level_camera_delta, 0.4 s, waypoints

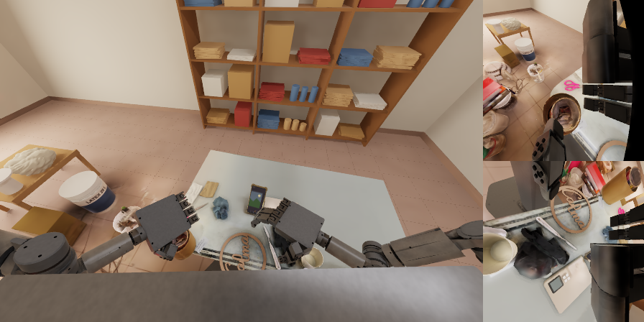R 127 667 196, -14 98 -13, 13 -11 -99, 123, tips -103 -16 160, -182 -146 142, -161 -170 143, -51 -80 43, -34 -101 43. L -260 622 219, -49 86 11, 15 -4 99, 65, tips -107 47 148, -132 115 146, -110 135 148, -47 84 41, -28 103 40. Base. Camera 808, -1 74 68, 100 1 0

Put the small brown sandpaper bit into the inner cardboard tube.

R500500500500500500499t500500500r500500500l500500500 L502482498500500500499t500500500i500500500m500500500r500500499l500500500 B500500500
